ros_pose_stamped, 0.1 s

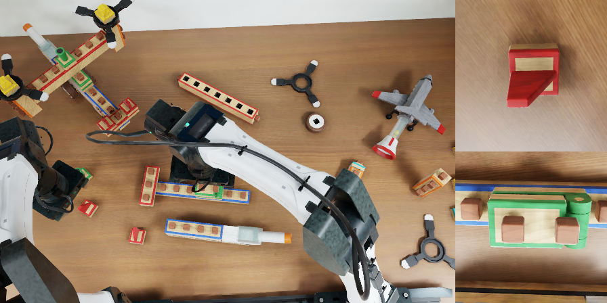R 269 66 136, 1 1 -100, -15 -99 -1, 85. L 247 353 109, 0 -1 -100, 85 -53 0, 55. Camera 30 27 893, 36 -1 -93, -5 -100 -1
right_pose: {position: {x: 0.2689, y: 0.0657, z: 0.1364}, orientation: {x: -0.997, y: 0.075, z: -0.003, w: 0.004}}
right_gripper: {position: 0.0848}
left_pose: {position: {x: 0.2469, y: 0.3526, z: 0.1086}, orientation: {x: 0.874, y: 0.486, z: -0.003, w: 0.002}}
left_gripper: {position: 0.0550}

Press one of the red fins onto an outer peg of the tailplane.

right_pose: {position: {x: 0.2649, y: 0.0600, z: 0.1199}, orientation: {x: -0.997, y: 0.075, z: 0.008, w: -0.009}}
right_gripper: {position: 0.0851}
left_pose: {position: {x: 0.2469, y: 0.3528, z: 0.1085}, orientation: {x: 0.874, y: 0.487, z: -0.003, w: 0.002}}
left_gripper: {position: 0.0557}
